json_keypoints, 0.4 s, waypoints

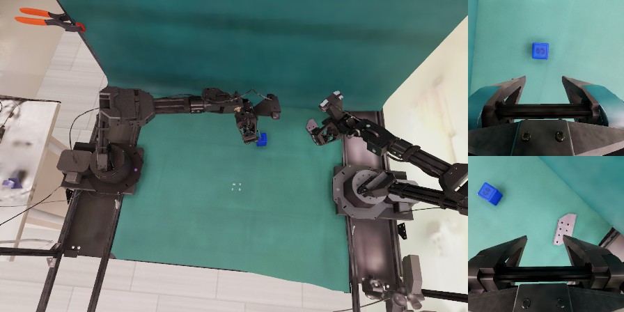R 196 -283 141, 40 35 -85, 69 -72 3, 61. L 163 -40 139, 9 -30 -95, -97 -26 -1, 61. Camera -301 -4 1026, 37 2 -93, 10 -99 2
{"right": {"points": [148.1, -325.5, 242.8, 168.0, -253.8, 140.2, 224.2, -312.3, 142.4]}, "left": {"points": [152.8, -3.4, 252.9, 124.2, -50.3, 138.7, 202.7, -29.4, 139.4]}}

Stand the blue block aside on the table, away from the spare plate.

{"right": {"points": [208.4, -319.2, 225.5, 214.8, -266.1, 110.6, 261.3, -332.6, 111.1]}, "left": {"points": [180.9, -50.2, 228.6, 146.7, -82.1, 110.9, 225.3, -61.6, 110.5]}}
